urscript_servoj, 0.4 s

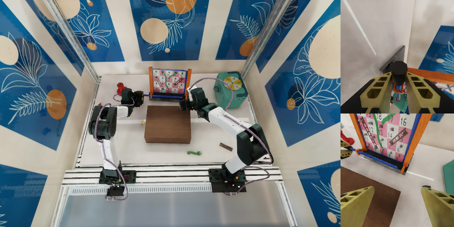R joints 29 91 62 -12 8 6, 402 -112 166, 71 23 -66, 31 -95 1, 89. L joints -6 117 61 26 16 -90, 518 194 73, 79 -37 -49, 51 -5 86, 22. Camera -146 7 973, 50 0 -87, -2 -100 -1
servoj([0.5062, 1.5819, 1.0803, -0.2158, 0.1346, 0.1131]) # right
rq_move(10) # right
servoj([-0.1123, 2.0400, 1.0583, 0.4578, 0.2862, -1.5707]) # left
rq_move(195) # left

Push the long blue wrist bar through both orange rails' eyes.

rq_move(9) # right
servoj([-0.1221, 2.0364, 1.0556, 0.4536, 0.2635, -1.5787]) # left
rq_move(255) # left
